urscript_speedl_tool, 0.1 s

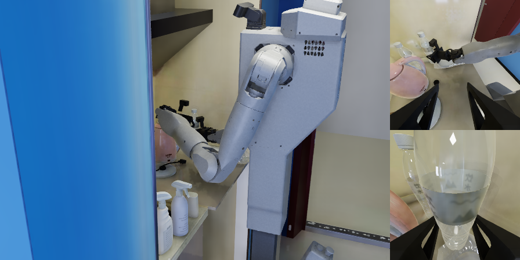R -5 865 2312, -52 23 82, 84 0 54, 59. L -34 692 1978, 52 49 70, 80 0 -60, 58. Camera 984, 0 34 94, 100 0 0

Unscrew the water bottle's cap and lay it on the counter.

speedl(in_tool([0.000, 0.000, 0.000, 0.00, 0.00, 0.00]), a=5) # right
rq_move(203) # right
speedl(in_tool([0.000, 0.000, 0.000, 0.00, 0.00, 0.00]), a=5) # left
rq_move(89) # left
